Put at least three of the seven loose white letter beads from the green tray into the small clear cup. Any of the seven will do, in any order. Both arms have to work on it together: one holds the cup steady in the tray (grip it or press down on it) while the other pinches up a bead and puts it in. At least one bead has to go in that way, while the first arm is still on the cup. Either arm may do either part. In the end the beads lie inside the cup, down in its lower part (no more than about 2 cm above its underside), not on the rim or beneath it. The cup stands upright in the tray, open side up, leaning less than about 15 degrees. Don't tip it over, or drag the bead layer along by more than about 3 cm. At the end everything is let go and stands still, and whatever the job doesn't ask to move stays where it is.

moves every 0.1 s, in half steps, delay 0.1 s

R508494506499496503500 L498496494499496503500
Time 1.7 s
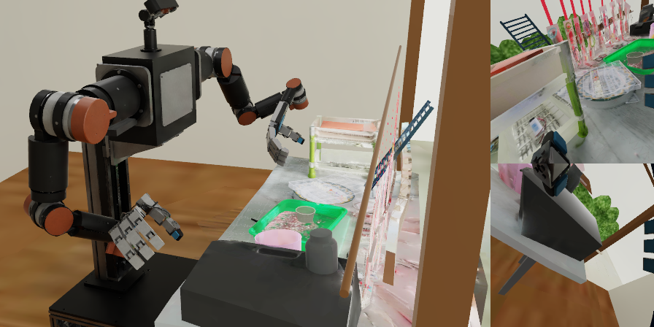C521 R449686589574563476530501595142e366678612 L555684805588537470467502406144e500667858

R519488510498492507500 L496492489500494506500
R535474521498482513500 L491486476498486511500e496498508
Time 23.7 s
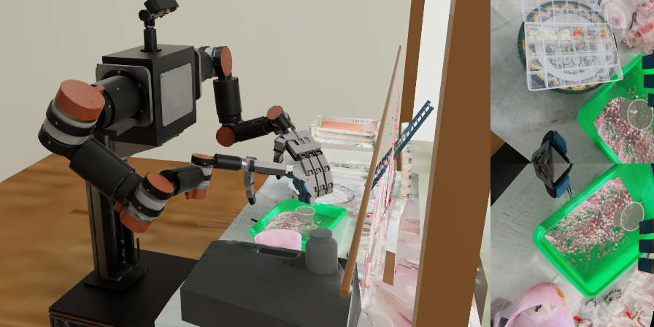C521 R521694678494597477403499523134e440653601 L545695732496597524582517445145e483677811

R494484449500500500506 L493490522
R495490463e479512476 L495494517
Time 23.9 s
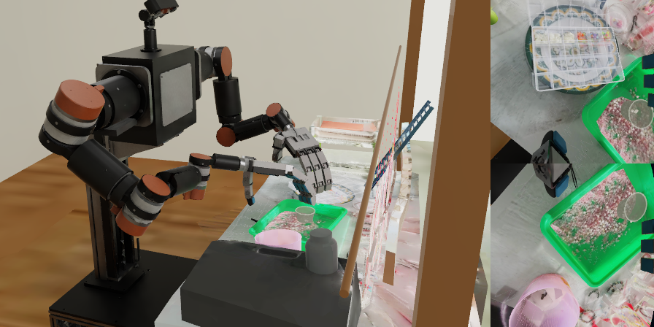C521 R520692672494597477403499523138e438652595 L544693735496597524582517445145e483677812

R497496484e484514491 L498498507e506502517
Le507500513
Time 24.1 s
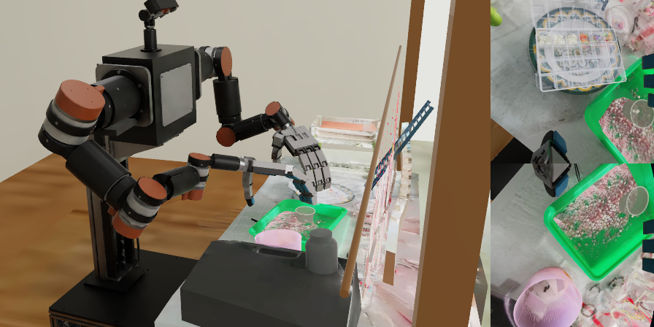C521 R519691668494597477403499523140e436653592 L544692736496597524582517445145e483677814

hold
hold
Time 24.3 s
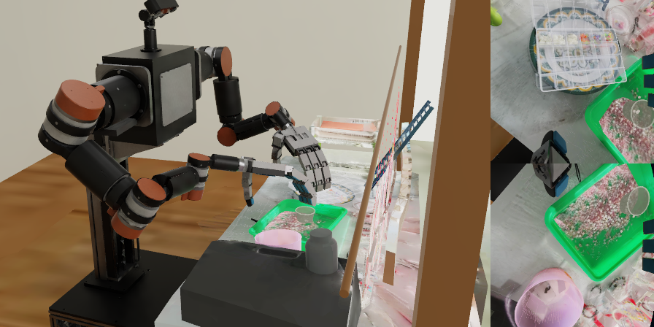C521 R519691668494597477403499523140e436654592 L544693736496597524582517445145e484677815

hold
hold
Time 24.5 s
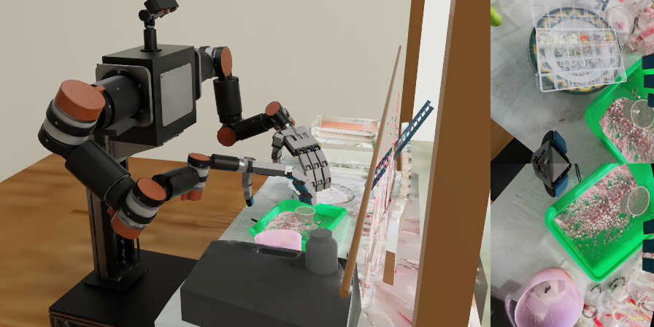C521 R519691668494597477403499523140e436654592 L544692736496597524582517445145e484677815

hold
hold
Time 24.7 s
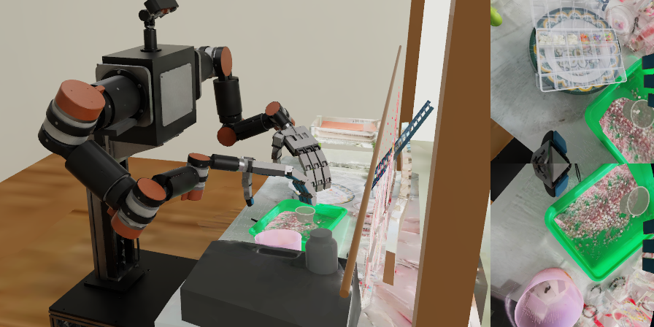C521 R519691668494597477403499523140e436654592 L544692736496597524582517445145e484677815

hold
hold
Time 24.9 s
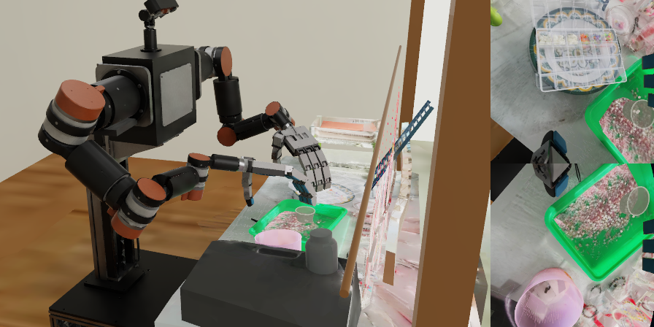C521 R519691668494597477403499523140e436654592 L544693736496597524582517445145e484677815

hold
hold
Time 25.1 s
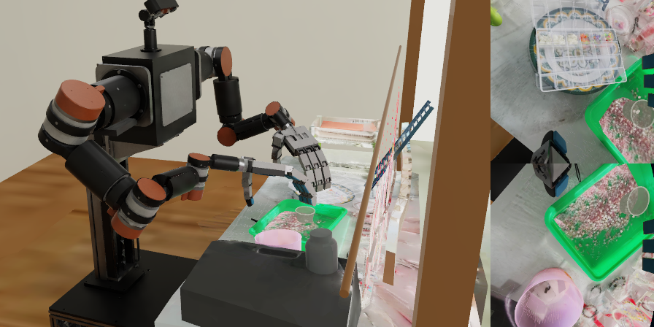C521 R519691668494597477403499523140e436654592 L544693736496597524582517445145e484677815

hold
hold
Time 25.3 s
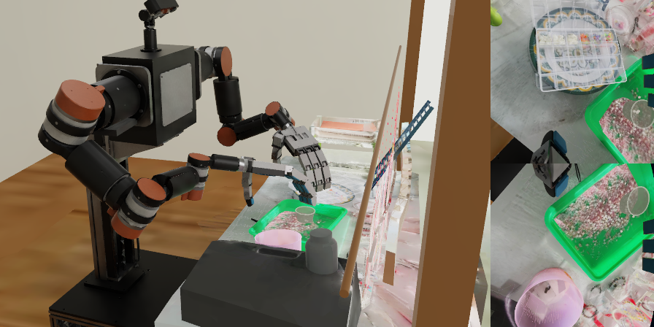C521 R519691668494597477403499523140e436654592 L544692736496597524582517445145e484677815

hold
hold
